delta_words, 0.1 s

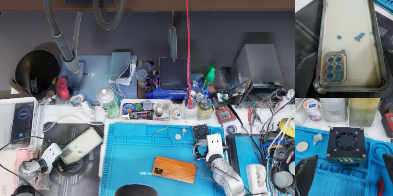R 204 985 312, -14 55 82, 99 0 17, 82. L -324 1013 267, 62 60 51, 64 -1 -77, 81. Camera 1043, -2 89 45, 100 2 0

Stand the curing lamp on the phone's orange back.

R left 2 near 1 tipaway 0 L left 8 down 3 near 4 tipnear 1 ccw 1 tipleft 1 close 41
